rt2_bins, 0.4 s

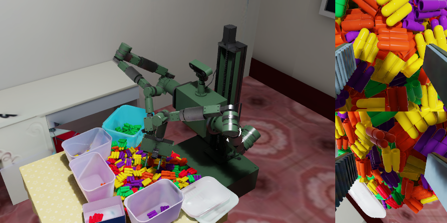R 452 66 138, 22 50 -84, -57 -63 -52, 63. L 530 186 124, 28 1 -96, 73 -65 21, 62. Base. Camera 1169 1267 1306, -46 -68 -56, -83 56 0

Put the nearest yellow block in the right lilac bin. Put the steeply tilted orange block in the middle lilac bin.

0 128 132 123 131 127 134 71 130 126 125 129 128 124 71 128 128 128
